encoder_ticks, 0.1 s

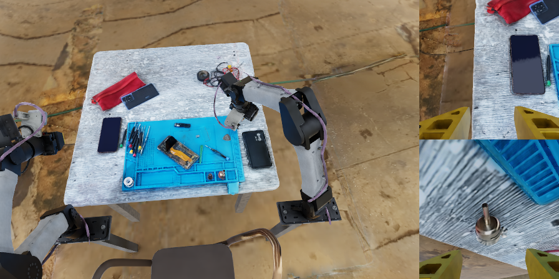R joints 30 125 94 -51 23 -111, 420 -233 48, 31 -27 -91, 66 75 0, 51. L joints 14 50 49 -47 10 10, 254 435 215, 69 0 -72, 0 -100 0, 35. Camera -168 -43 896, 48 -3 -88, -8 -100 -1
2387,3473,3122,1473,2309,790,51,2211,2612,2605,1516,2160,2167,35

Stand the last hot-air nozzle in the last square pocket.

2385,3482,3104,1495,2305,785,51,2211,2612,2605,1516,2160,2167,35
